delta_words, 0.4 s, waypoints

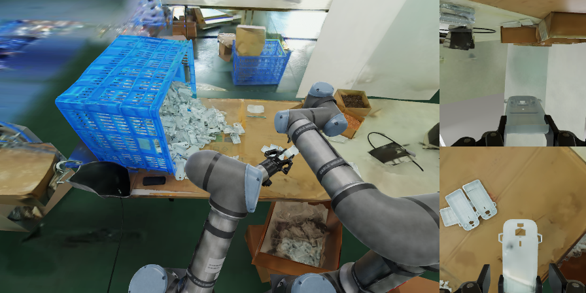R 363 748 611, 0 100 0, 60 0 -80, 64. L 337 781 589, 80 0 60, -60 3 80, 43. Camera 982, 2 78 63, 100 -2 0

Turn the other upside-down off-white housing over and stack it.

R up 22 near 1 tipaway 0 L near 1 tipnear 32 tipright 24 close 41
